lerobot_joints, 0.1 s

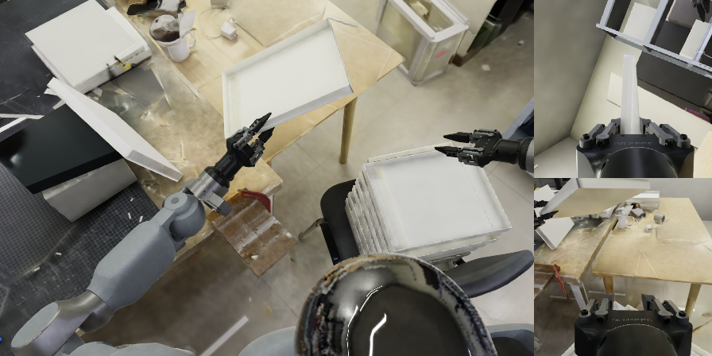R joints -117 -3 66 93 70 -13 -43, 512 -364 251, 56 62 -55, 72 -70 -5, 42. L joints 44 -43 19 -95 19 -19 -19, 581 35 284, 64 -72 27, -15 -46 -87, 28. Camera -25 89 1115, 48 -3 -88, -7 -100 0
{"right_j1.pos": -116.5, "right_j2.pos": -3.0, "right_j3.pos": 66.0, "right_j4.pos": 93.4, "right_j5.pos": 69.6, "right_j6.pos": -13.0, "right_j7.pos": -43.1, "right_grip.pos": 41, "left_j1.pos": 44.4, "left_j2.pos": -43.0, "left_j3.pos": 18.6, "left_j4.pos": -94.7, "left_j5.pos": 18.8, "left_j6.pos": -19.2, "left_j7.pos": -19.3, "left_grip.pos": 27}

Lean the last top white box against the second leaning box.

{"right_j1.pos": -116.4, "right_j2.pos": 0.0, "right_j3.pos": 65.8, "right_j4.pos": 92.5, "right_j5.pos": 68.3, "right_j6.pos": -13.0, "right_j7.pos": -43.1, "right_grip.pos": 42, "left_j1.pos": 46.2, "left_j2.pos": -42.6, "left_j3.pos": 17.1, "left_j4.pos": -96.0, "left_j5.pos": 14.4, "left_j6.pos": -19.3, "left_j7.pos": -20.4, "left_grip.pos": 0}
